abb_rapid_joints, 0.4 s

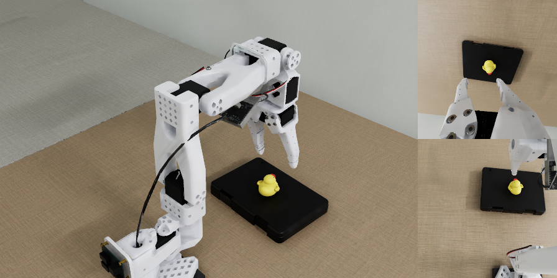R joints -2 1 -1 91 -85, 195 1 96, 4 1 -100, -7 100 1, 49. Camera -273 -377 514, 56 61 -56, 73 -68 0
MoveAbsJ [-1.9,0.6,-1.4,90.5,-85.3], vmax, fine, tool0;
g_MoveTo 49.4;

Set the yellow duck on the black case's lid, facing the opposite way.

MoveAbsJ [-2.6,1.1,-2.9,92.1,-85.6], vmax, fine, tool0;
g_MoveTo 50.2;
